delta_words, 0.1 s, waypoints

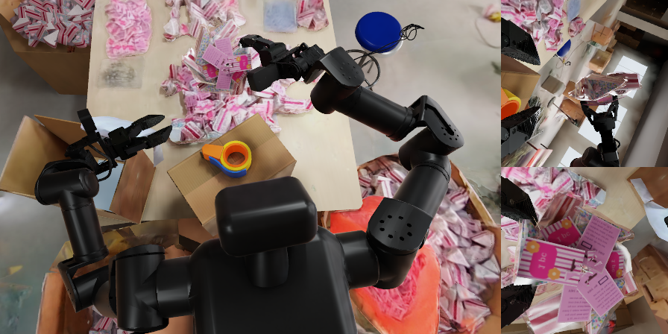R -25 816 590, -63 62 47, -29 -75 60, 74. L -238 865 416, 85 12 52, 51 -48 -72, 64. Camera 1342, 0 95 31, 100 0 0

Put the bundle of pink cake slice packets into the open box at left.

R right 0 tipaway 0 close 39 L right 50 up 27 away 61 tipnear 4 cw 4 tipright 10 open 1
